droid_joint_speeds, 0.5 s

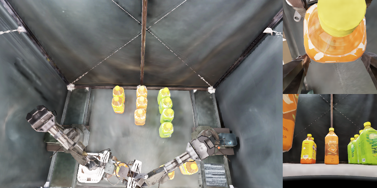R joints 30 30 -21 -32 57 59, -210 86 171, 18 57 -80, 95 -30 0, 69. L joints -40 -14 41 33 32 -48, -191 153 160, -15 -60 -78, 96 -26 2, 69. Camera -214 13 1251, 43 -1 -90, 1 -100 2

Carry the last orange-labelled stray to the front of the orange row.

[-0.19, -0.33, 0.51, 0.09, -0.32, -0.25, 0.24, 0.33, -0.03, 0.01, -0.18, -0.05, 0.30, 0.24]
